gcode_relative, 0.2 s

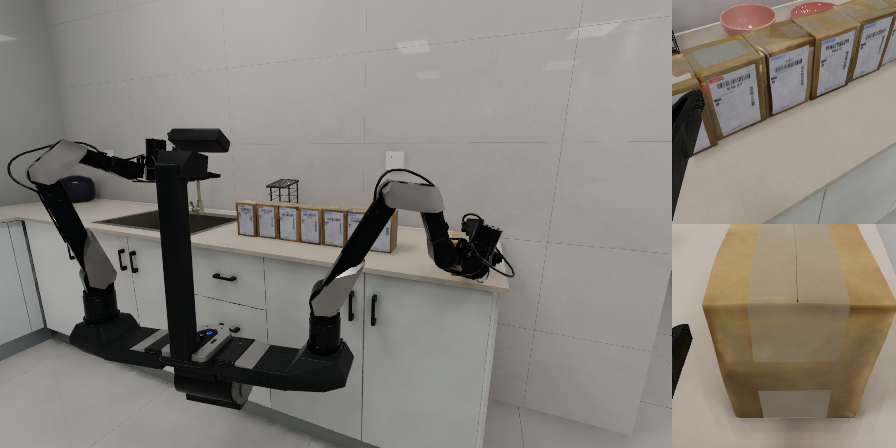R 232 -708 83, 99 -11 -9, -11 -99 -1, 106. L 293 130 283, 73 -68 -8, -68 -73 -1, 105. Camera -737 -523 371, 95 20 -22, 21 -98 0

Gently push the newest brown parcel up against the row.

T1 G91 G1 X14.4 Y-1.7 Z-10.6 A0.0 B0.0 C0.0 S106.0
T2 G91 G1 X0.0 Y0.0 Z0.0 A0.0 B0.0 C0.0 S105.8
